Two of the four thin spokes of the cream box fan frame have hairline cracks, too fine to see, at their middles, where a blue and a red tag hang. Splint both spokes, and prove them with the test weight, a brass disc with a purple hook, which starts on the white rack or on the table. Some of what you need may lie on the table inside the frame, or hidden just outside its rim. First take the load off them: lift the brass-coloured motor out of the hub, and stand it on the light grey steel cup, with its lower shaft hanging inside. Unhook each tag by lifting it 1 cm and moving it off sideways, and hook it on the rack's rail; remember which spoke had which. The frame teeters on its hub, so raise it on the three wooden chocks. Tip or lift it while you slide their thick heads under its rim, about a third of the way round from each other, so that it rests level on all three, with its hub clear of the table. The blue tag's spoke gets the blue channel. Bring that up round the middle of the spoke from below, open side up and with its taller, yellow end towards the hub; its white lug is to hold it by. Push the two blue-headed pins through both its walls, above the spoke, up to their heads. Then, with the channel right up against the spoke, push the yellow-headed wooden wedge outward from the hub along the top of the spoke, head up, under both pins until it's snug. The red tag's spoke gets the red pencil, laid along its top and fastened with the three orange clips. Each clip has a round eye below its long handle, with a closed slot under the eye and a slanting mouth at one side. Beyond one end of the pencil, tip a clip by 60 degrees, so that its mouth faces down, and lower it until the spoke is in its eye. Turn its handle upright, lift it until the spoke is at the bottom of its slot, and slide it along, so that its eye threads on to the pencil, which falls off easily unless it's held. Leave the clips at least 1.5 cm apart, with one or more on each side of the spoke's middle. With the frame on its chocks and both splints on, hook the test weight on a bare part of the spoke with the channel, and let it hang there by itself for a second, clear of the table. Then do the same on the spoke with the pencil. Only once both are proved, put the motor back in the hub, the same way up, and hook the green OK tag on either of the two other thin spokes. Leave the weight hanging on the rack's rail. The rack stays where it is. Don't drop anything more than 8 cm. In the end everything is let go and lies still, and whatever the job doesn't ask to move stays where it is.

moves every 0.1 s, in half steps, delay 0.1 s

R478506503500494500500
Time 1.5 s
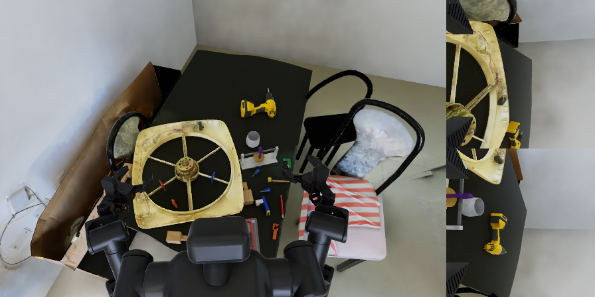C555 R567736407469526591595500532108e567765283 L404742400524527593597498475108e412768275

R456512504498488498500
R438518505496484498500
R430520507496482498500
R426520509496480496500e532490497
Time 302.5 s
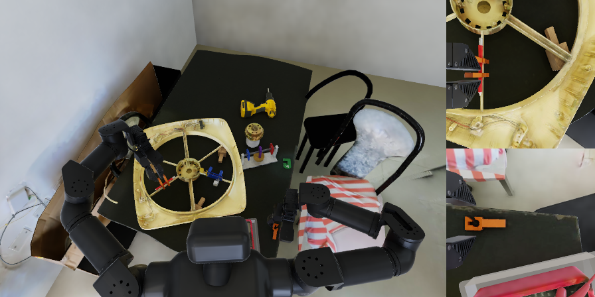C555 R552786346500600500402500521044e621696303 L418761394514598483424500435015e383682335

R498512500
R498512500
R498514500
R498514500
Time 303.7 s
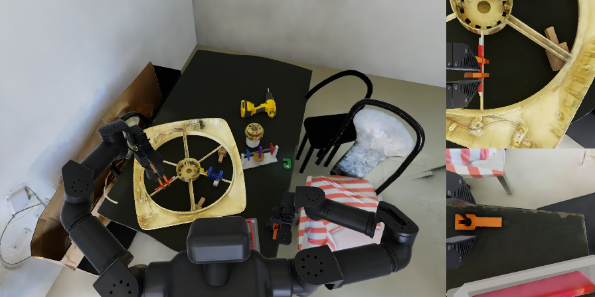C555 R551794346500600500402500521044e620697305 L418761394514598483424500435015e383682335

R498512500
R498510500
R500512500
R500514500
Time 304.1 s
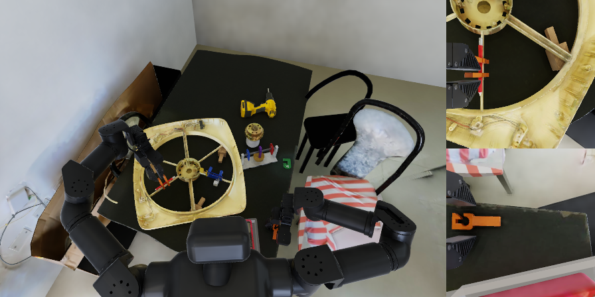C555 R551796346500600500402500521044e620698306 L418761394514598483424500435015e383682335

R500512500
R500500500
hold
R500500500
R500498500
R500496500
R502496500
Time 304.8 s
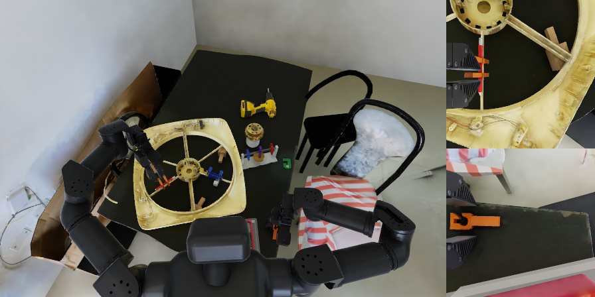C555 R551797346500600500402500521045e620698306 L418761394514598483424500435015e383682335

hold
hold
hold
R498494502500500500460
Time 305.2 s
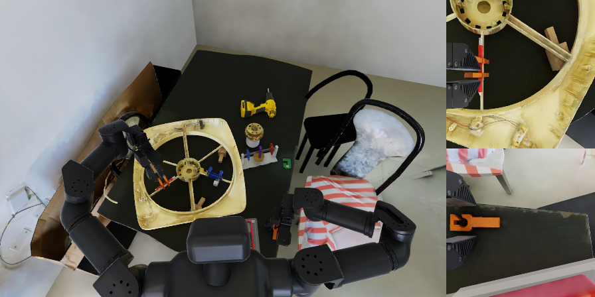C555 R551797346500600500402500521045e620698306 L418761394514598483424500435015e383682335

R498488504502500500460
R498492504502500500464
R498496502500500500477
R500498502500500500477
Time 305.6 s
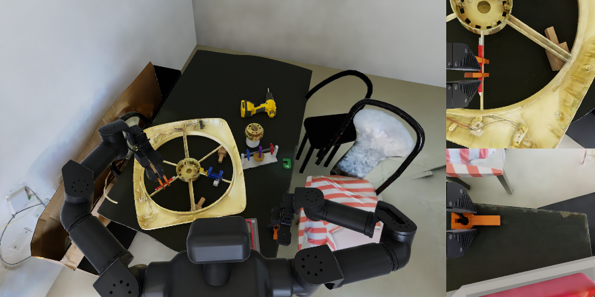C555 R551795346500600500402500521024e620698306 L418761394514598483424500435015e383682335

R500500504500500500477
hold
hold
hold
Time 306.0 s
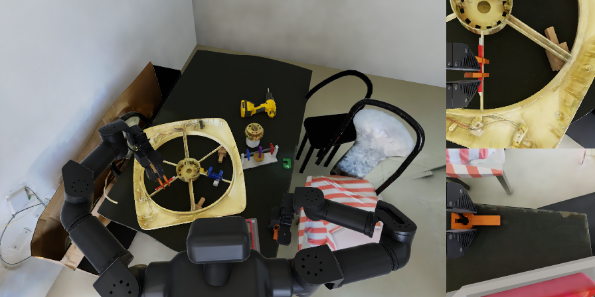C555 R551795346500600500402500521024e620698306 L418761394514598483424500435015e383682334

hold
R498484500 L518492501502494498516
R500470500 L536484500502486494516
R492450510500504506490 L556476496504480490512
R485436519498508508490 L564474497506476490500
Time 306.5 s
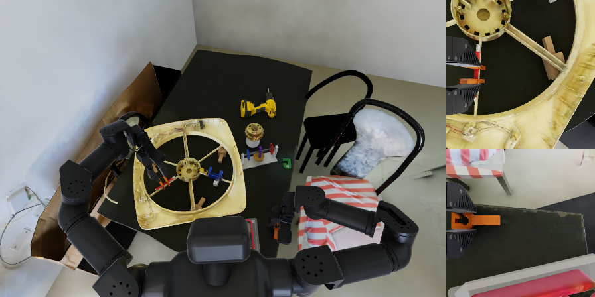C555 R551791346499600499402500522024e620697305 L423759394518597486429503429027e382680333

R487444521500508506490 L554478496504480492500
R477456533497514512490 L552480494504480492500
R466462543493520518490 L556478496504478490500
R466466547495518516490 L552478494504480492500e487498485
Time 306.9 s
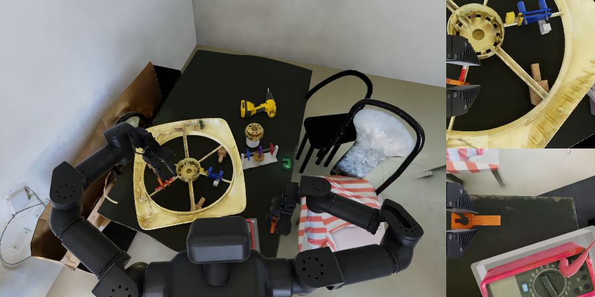C555 R545780351489599495406491532024e620695306 L436754394527596494445510417029e379676328

R464468546495518514490 L552478496504480492500e487502485
R460466548493522518490 L562476497507478488500
R464470546495518516490 L556478494506480490500
R466472547495518514490 L552476494504480492500
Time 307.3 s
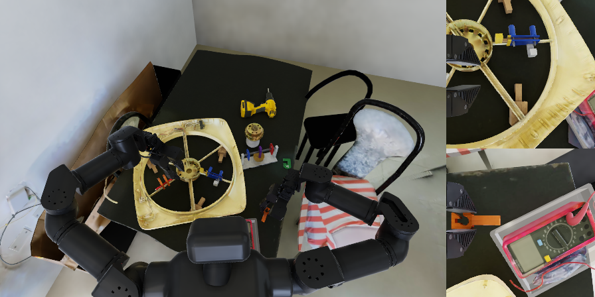C555 R537773360477597493412483545024e618694312 L447750393533594503460517410029e377675326

R458468548491520518490 L558474497504476490500
R464472544493518516490 L552478496506480492500
R466472545495520516490 L554478494506482492500
R460470546493522518490 L560476497504478490500
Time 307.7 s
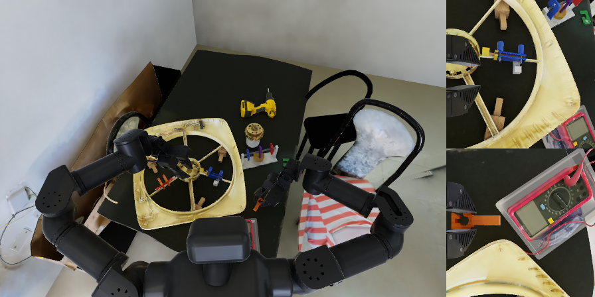C555 R529767369464593491422475558024e616694317 L458745393538591512478522405029e377673325

R466472545493518514490 L554476496504480492500e508500508
R464472544493518514490 L552476496506480492500e508504510
R458468548493520518490 L562476495506478490500
R464472542493518516490 L554480494504482492500
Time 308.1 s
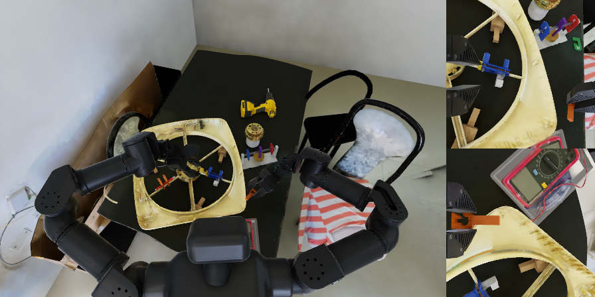C555 R521761378452587492435470569024e614694321 L469740393541588523496527404029e379672327

R466474543493518516490 L556480494504482492500
R460472546491520518490 L558478497504476492500
R464476540491518514490 L556478494504482492500
R464474540493520516490 L558476497506480492500e529508529
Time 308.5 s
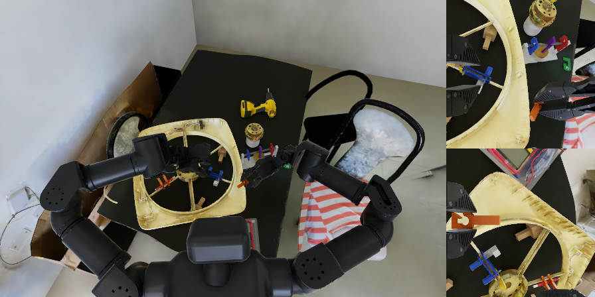C555 R513755386441581494448468579024e611694325 L480736393542585532513530405029e384670331

R462472542493520516490 L558478499506478492500e533510533
R466476539493516514490 L560476495504482492500
R479488523496510508490 L532486499502490494500
R485492519496508506490 L512496501
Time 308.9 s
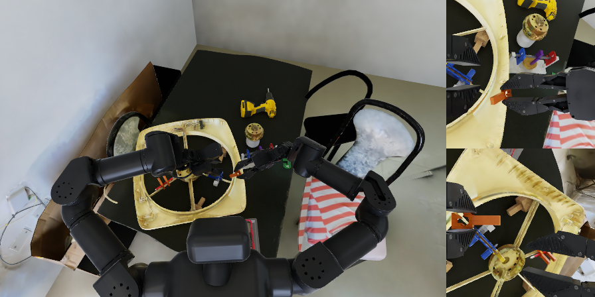C555 R506750393433575498461467586024e608694329 L490732392541581541526532409029e389671335

R483488521496510508490
R483488521498510508490
R487492515498508506490
R489494512498506504490
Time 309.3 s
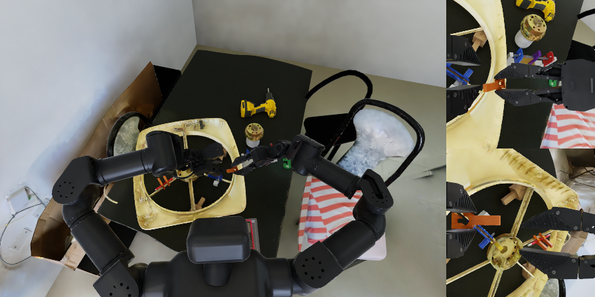C555 R503747397429571501468467589024e607694330 L490732392542581541527532409029e389671336

R491494512498504504490
R491496512498504504490
R491496512498506504490
R490496510498504504490
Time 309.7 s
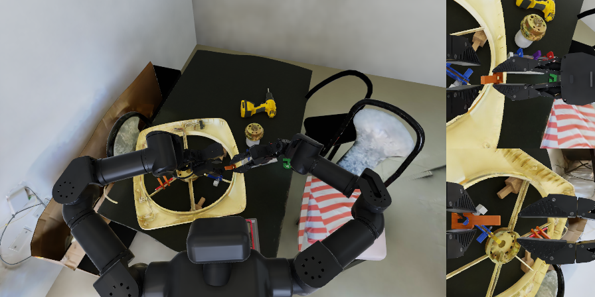C555 R501746399427569502472467590024e606694331 L490732392542581541527532409029e389671336

R494496506
R498500504
hold
hold
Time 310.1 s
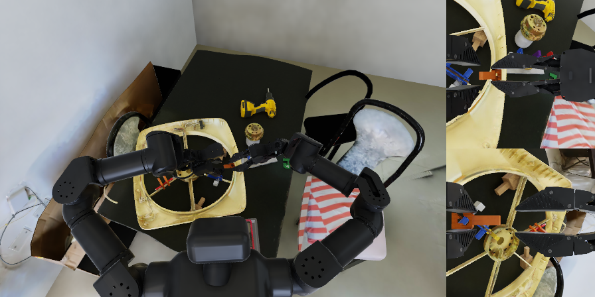C555 R500746400427568502473467590024e606694332 L490732392542581541527532409029e390671336

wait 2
L504504502
L508508504502498502500
L514520509
L516526509502500502500
L510522506
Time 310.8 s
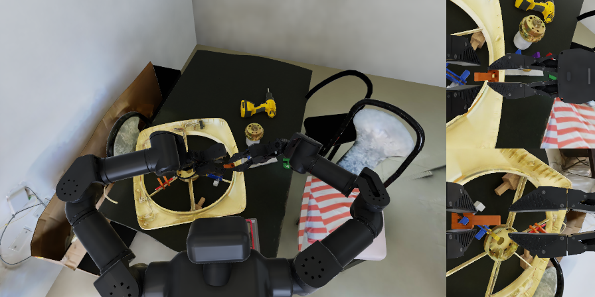C555 R500746400427568502473467590024e606694332 L492735394541581543527534410029e391672337

L510518504
L508516506
L506518506
L504512504
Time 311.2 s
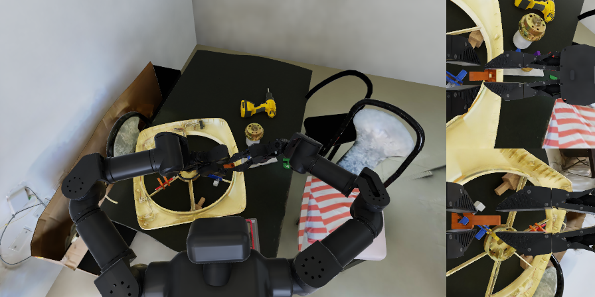C555 R500746400427568502473467590024e606694332 L494738396541581543527534410029e393673339

L504512502
L506512504
L506516504
L504514504
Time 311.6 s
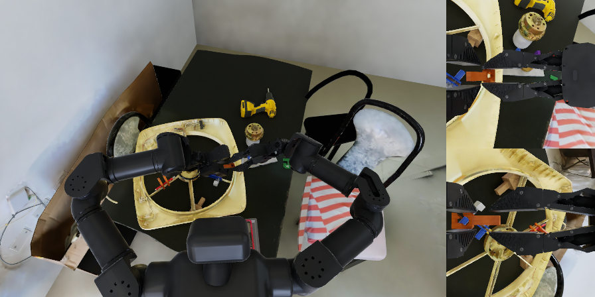C555 R500746400427568502473467590024e606694332 L495740397541581543527534410029e394674340

L502508502
hold
hold
hold
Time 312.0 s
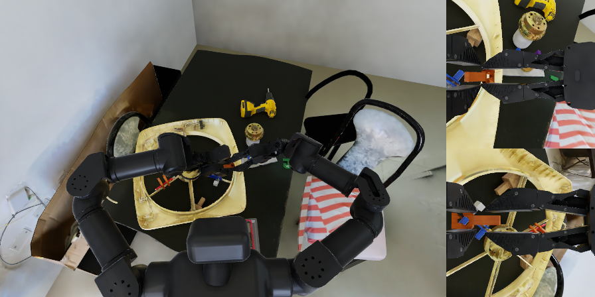C555 R500746400427568502473467590024e606694332 L495740397541581543527534410029e395674341

L500502498500500502470
L500502498500500502470
L500500498500500502480
L498500500500500500488
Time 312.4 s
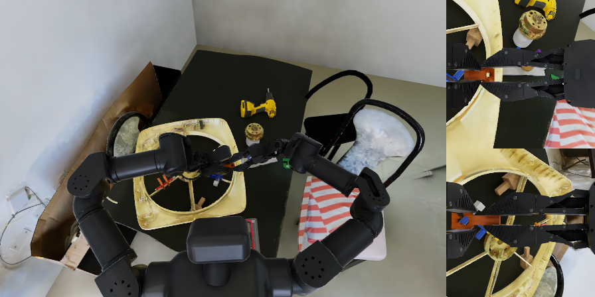C555 R500746400427568503473467590024e606694332 L496741397540581543527534410014e395674341

L498500500500500500487
L498500500500500500487
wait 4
R500500500500502500514
R500500500500502500510
R500500500500500500508
hold
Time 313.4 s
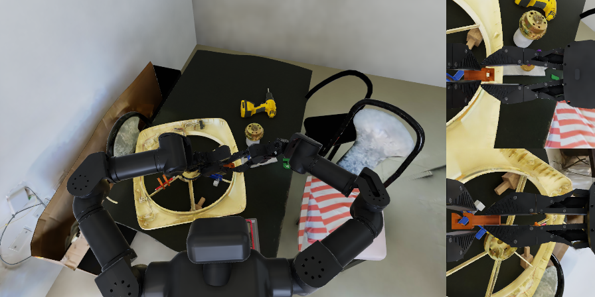C555 R500746400427568503473467591032e606694332 L495741397540581543527534410014e395674341

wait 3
R502500498
hold
R518482499
R536466498
R528470503
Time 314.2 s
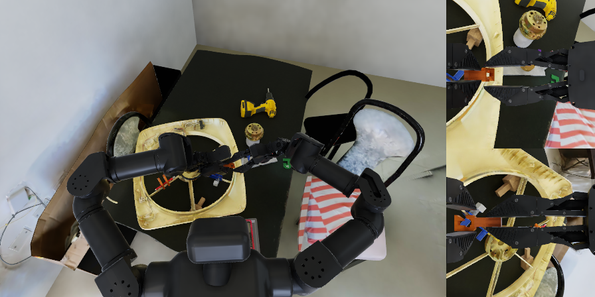C555 R503744400427568502473468591032e607694331 L495741397540581543527534410014e395674341

R508488502
hold
hold
R512504511498502496505 L478500495502494506490
R523510523496502490505 L458500492504490510490
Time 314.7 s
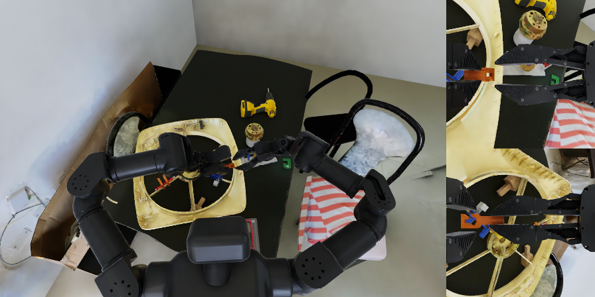C555 R505742400427568503473468591033e608693330 L495741397539581543528534410014e395674340

R534514542495504482500 L443498487505486514490
R540518550495504478500 L433498485505482518490
R540516550497506478500 L435496485505484518490
R542518548495506478500 L435496487505484516490
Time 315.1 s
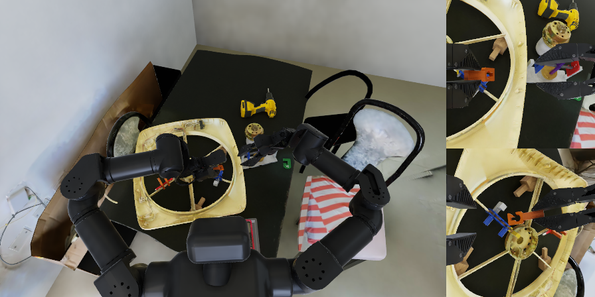C555 R514745409438579502471475593036e603691335 L481741393523584550534541415014e392670338

R544518550495504478500 L429498487505482518490
R540516548495506480500 L435498487505484518490
R540516548495506478500 L435498487507484518490
R542518550495506476500 L431498487507482518490
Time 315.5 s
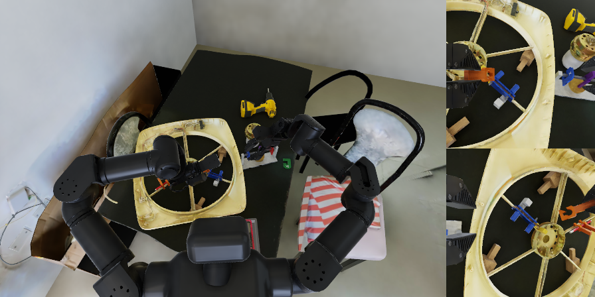C555 R521749417449586500471483594036e598689340 L469741391508584554538548421014e391666335

R536516546495506478500 L437500487505484518490
R538516546495504478500 L437498487505482518490
R544518550495504476500 L431498485505482518490
R540516546497506480500 L437498487505484516490
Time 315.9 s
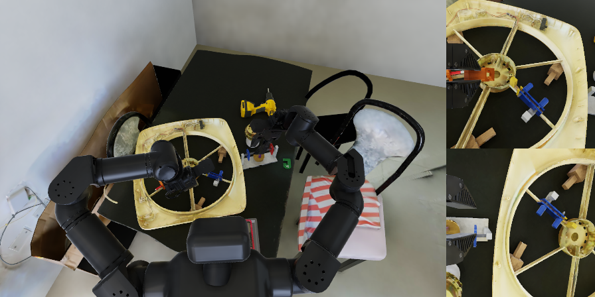C555 R531753428467594497472493596036e586687348 L453740387487581558541557429014e391660331

R540518548495506480500 L437500487505482518490
R546522550495504478500 L433500487505482520490
R540522548495506478500 L437500487505484518490
R523514525497504488500 L437506485505482518490
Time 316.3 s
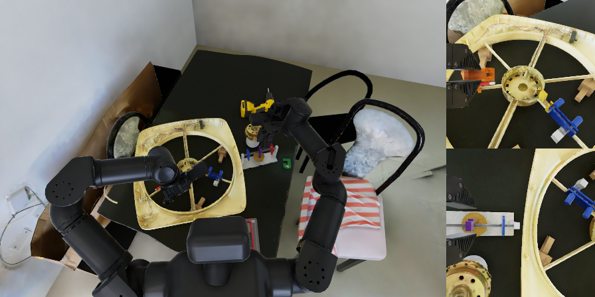C555 R539756437481598495474500597036e575688353 L440740385470576558542565437014e391655328

R506506510 L433512483505480520490
R504502500 L443512485503484518490
L445520486505484518490
L441530485507480520490e544466502
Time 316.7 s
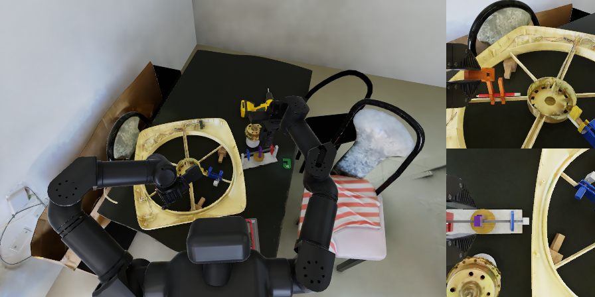C555 R540757438482598495474500597036e569689355 L428743382453568556541573445014e394652327

L451530484503484516490e550460500
L456534492503486518490
L460552492505482518490
L465562486503482518490e568510543
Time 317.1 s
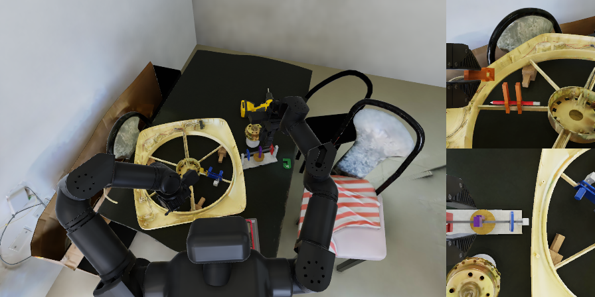C555 R540757438482598495474501597036e569689355 L419751380438559552538580454014e403649330

L474556489501486514490e573504535
L480542495501492512490
Re496488500 L482536495500492508490
Re496488500 L488530495500494506490e541510518
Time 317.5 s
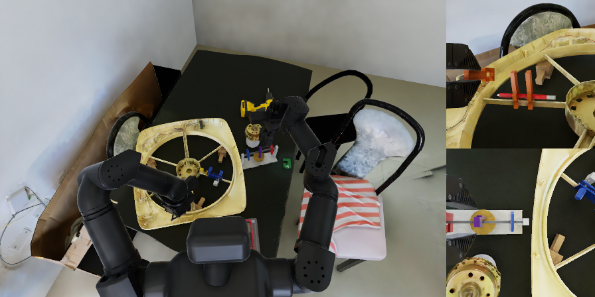C555 R540757438481598494475501597036e569688355 L415760378430554547535583457014e413652337

R504498504 L492522498502496506490e543502514
R498498504 L494516500
L496516498
L498516498
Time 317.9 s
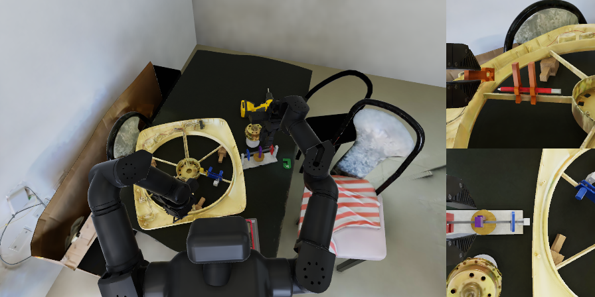C555 R540757438483598495475501597036e569687355 L414764378428552546534584458014e418654340

L500514500
L500514500
L500512502500498502490
L500506500e514502505
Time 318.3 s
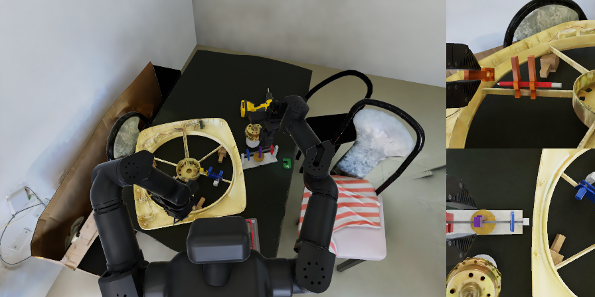C555 R540757438483598495475501597036e569687355 L413767378428552545534584458014e419655341

hold
hold
hold
hold
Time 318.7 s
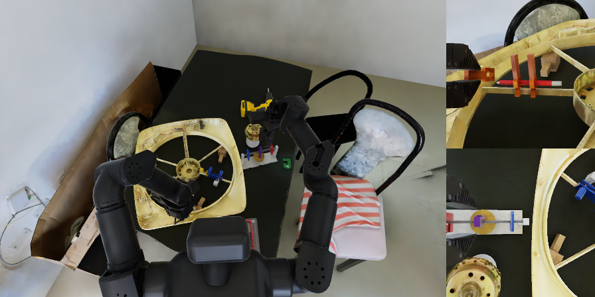C555 R540757438483598495475501597036e569687355 L414767378427551545534585459014e420656342

L500506500
L502512502500496500490
L502510500
L502510502
L500512502
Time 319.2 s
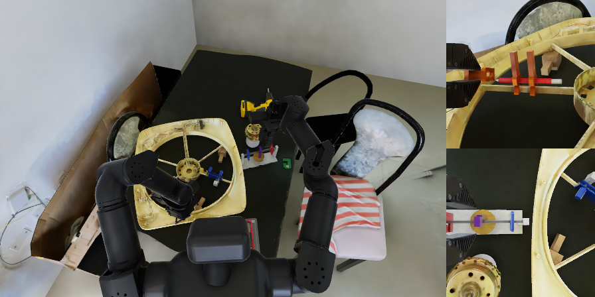C555 R540757438483598495475501597036e569687355 L414769378426551544535584459014e421657343

L498512502
L498512502
L500514500
L500512500
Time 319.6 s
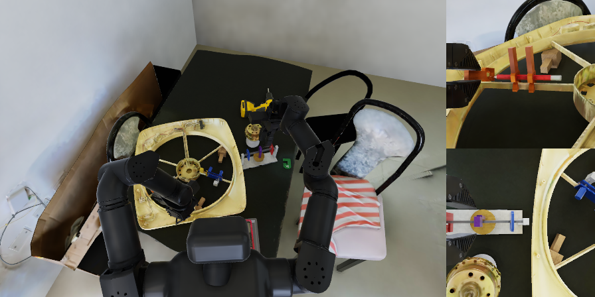C555 R540757438483598495475501597036e569687355 L413771378426551544535585460014e421659344

L500512498
L500514498
L502514498
L502508500
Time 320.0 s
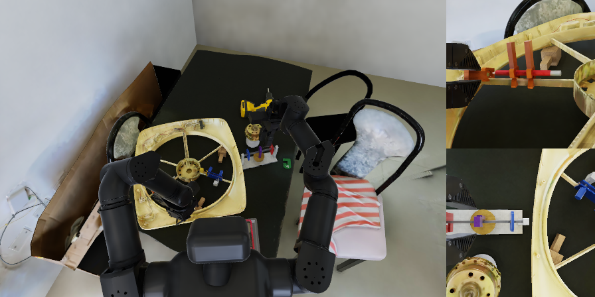C555 R540757438483598495475501597036e569687355 L413773378426551544534585460014e421661345

hold
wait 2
L500498498
L500494498
L500486500
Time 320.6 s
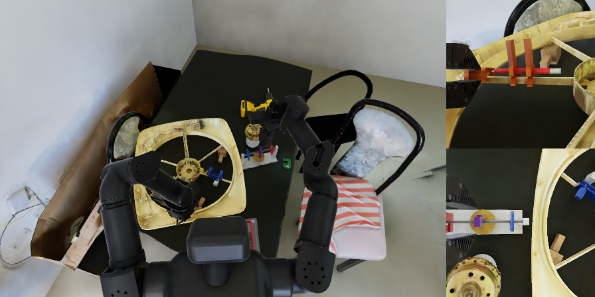C555 R540757438483598495475501597036e569687355 L413773378426551544534585459014e422661345

L500482500
L502480500
L502480500
L502488500
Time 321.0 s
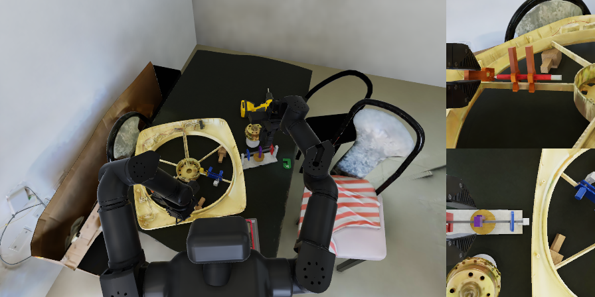C555 R540757438483598495475501597036e569687355 L413770378426551544534585459014e421658343

L500494500
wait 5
L502500498
L502506498
L500512502
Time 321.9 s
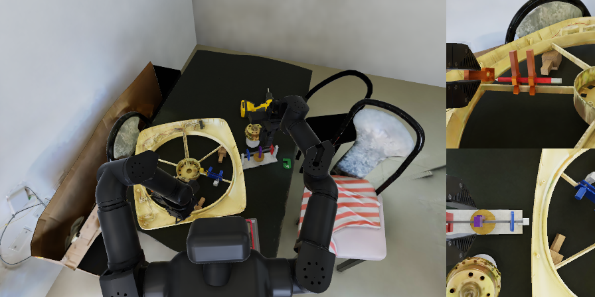C555 R540757438483598495475501597036e569687355 L414769378426551544535584459014e421658343

L498512502
L498512500
L500514500
L500512500
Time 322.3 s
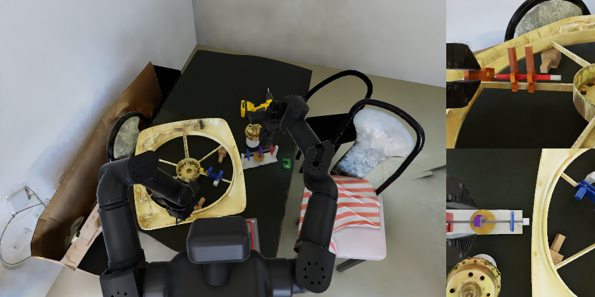C555 R540757438483598495475501597036e569687355 L414771378426551544535585460014e421659344

L500514500
L500516500
L500512498
L500506498
